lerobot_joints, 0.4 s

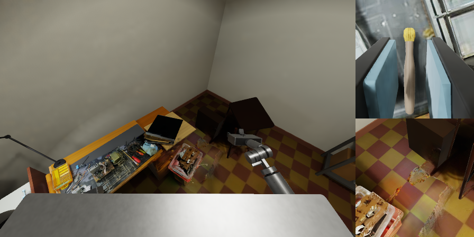R joints 111 -90 72 80 -10 -52 -157, 547 -389 291, 77 1 -64, 0 -100 -3, 82. L joints -67 -87 91 -83 10 42 -36, 253 531 38, 32 15 -94, 44 -90 1, 15. Torso joints 208. Base. Camera 72 0 951, 69 -1 -73, 0 -100 1
{"right_j1.pos": 110.9, "right_j2.pos": -90.5, "right_j3.pos": 72.3, "right_j4.pos": 79.9, "right_j5.pos": -10.4, "right_j6.pos": -52.0, "right_j7.pos": -156.9, "right_grip.pos": 100, "left_j1.pos": -67.0, "left_j2.pos": -86.6, "left_j3.pos": 91.3, "left_j4.pos": -83.1, "left_j5.pos": 10.3, "left_j6.pos": 42.2, "left_j7.pos": -36.0, "left_grip.pos": 19, "t1.pos": 208.0, "forward.pos": 0.0, "left.pos": 0.0, "turn_left.pos": 0.0}

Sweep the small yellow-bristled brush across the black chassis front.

{"right_j1.pos": 110.9, "right_j2.pos": -90.5, "right_j3.pos": 72.3, "right_j4.pos": 79.9, "right_j5.pos": -10.4, "right_j6.pos": -52.0, "right_j7.pos": -156.9, "right_grip.pos": 100, "left_j1.pos": -67.7, "left_j2.pos": -86.6, "left_j3.pos": 91.3, "left_j4.pos": -81.9, "left_j5.pos": 11.0, "left_j6.pos": 41.6, "left_j7.pos": -36.2, "left_grip.pos": 17, "t1.pos": 208.0, "forward.pos": -0.1, "left.pos": 0.0, "turn_left.pos": 0.0}
